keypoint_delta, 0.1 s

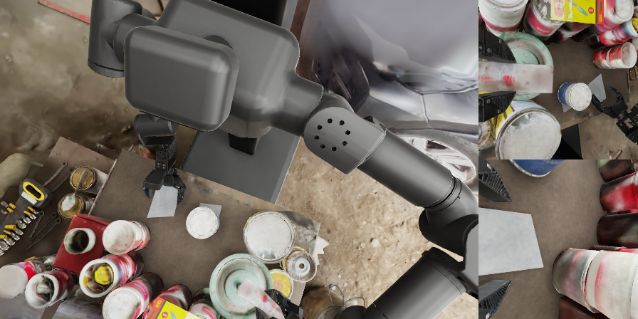R -297 1044 67, -18 70 -69, -98 -3 22, 108. L 68 775 -211, -44 85 28, 53 -1 85, 45. Camera 1069, 0 97 22, 100 0 0

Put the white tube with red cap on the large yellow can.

R501505495502498500501500499 L500500500491500485510500515
